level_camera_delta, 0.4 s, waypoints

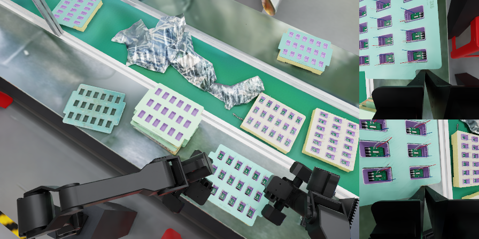R 317 752 90, -11 89 45, 55 -32 77, 0. L 63 754 98, 41 91 5, -56 29 -78, 0. Camera 855, 2 92 39, 100 -2 0

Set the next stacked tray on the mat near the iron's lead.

R506509482500499502500 L523502481501501496500
